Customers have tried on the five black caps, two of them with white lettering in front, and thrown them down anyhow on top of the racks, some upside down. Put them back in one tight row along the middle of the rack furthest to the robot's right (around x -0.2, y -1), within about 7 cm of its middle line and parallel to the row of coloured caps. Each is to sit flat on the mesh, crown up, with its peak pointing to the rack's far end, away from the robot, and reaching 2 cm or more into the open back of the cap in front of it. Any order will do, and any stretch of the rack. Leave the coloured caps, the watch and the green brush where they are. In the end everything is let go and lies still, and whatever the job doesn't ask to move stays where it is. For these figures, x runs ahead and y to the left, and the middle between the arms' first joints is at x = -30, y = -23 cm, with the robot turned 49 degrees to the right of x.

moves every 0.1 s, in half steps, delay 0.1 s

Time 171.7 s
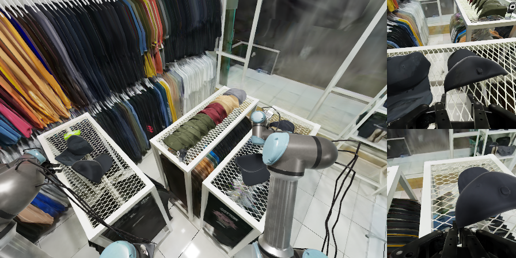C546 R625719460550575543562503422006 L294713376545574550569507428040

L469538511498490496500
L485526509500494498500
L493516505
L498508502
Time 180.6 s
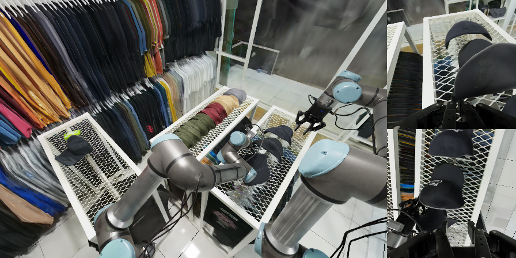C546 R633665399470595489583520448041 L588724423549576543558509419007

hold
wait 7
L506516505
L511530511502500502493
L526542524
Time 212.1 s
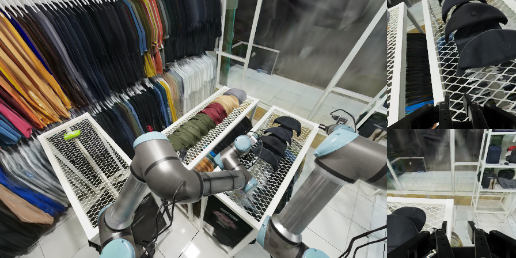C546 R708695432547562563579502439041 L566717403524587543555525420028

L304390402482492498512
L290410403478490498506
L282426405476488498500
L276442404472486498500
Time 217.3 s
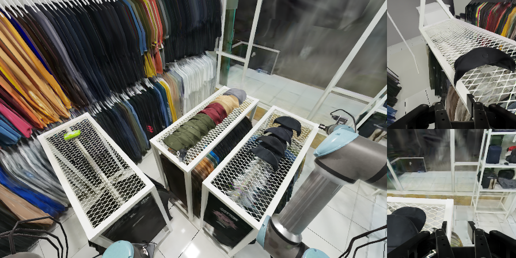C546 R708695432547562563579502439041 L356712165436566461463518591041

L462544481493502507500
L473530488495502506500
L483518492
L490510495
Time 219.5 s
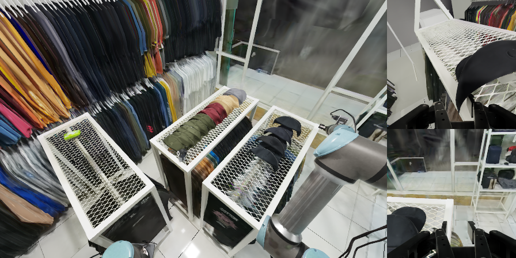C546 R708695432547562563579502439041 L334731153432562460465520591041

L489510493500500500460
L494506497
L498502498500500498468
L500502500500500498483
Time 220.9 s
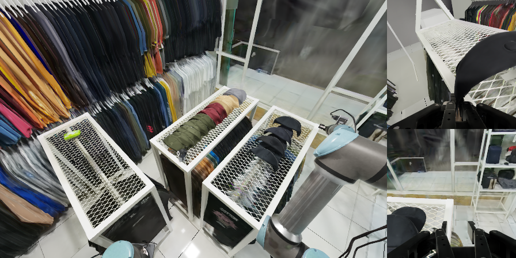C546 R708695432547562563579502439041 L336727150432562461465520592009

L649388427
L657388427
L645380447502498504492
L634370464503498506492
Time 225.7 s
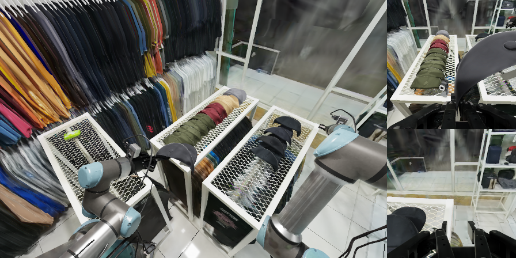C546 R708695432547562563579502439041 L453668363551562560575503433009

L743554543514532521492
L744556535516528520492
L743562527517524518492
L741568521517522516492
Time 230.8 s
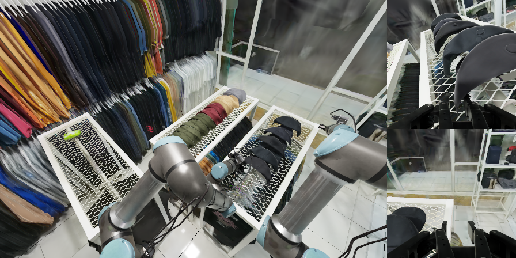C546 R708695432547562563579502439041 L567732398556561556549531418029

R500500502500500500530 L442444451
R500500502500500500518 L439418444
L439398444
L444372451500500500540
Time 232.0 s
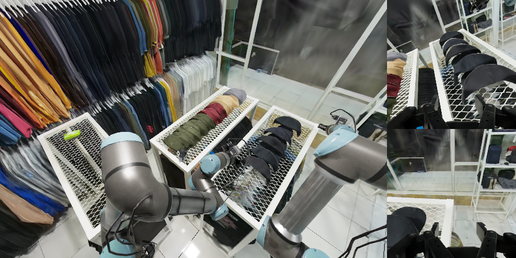C546 R708695432547562563579502439071 L553696386556561557549531418069

L494470495
L498482496
L500490498
L500492498
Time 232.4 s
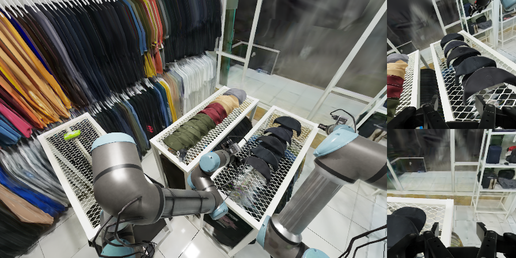C546 R708695432547562563579502439071 L552692385556561556549531418070

L500494498
L500496498
hold
hold
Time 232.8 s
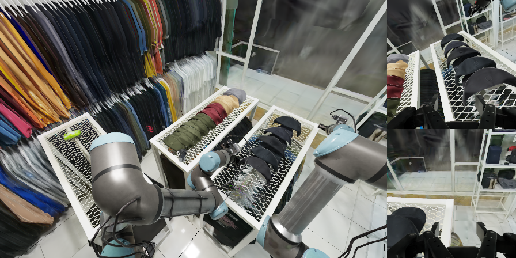C546 R708695432547562563579502439071 L552691385556561556549531418070

hold
hold
hold
hold
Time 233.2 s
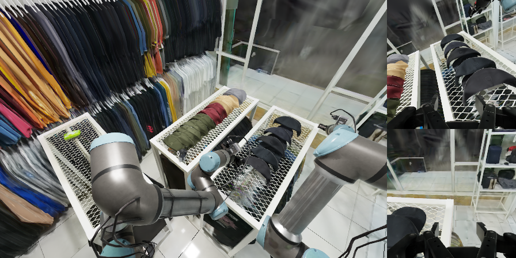C546 R708695432547562563579502439071 L552691385556560557549531418070

hold
hold
hold
hold
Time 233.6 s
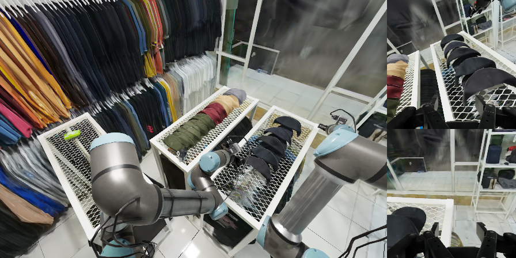C546 R708695432547562563579502439071 L552691385556560557549531418070

hold
hold
hold
hold
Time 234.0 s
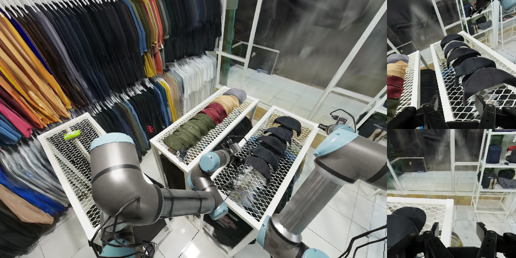C546 R708695432547562563579502439071 L552691385556560557549531418070

done
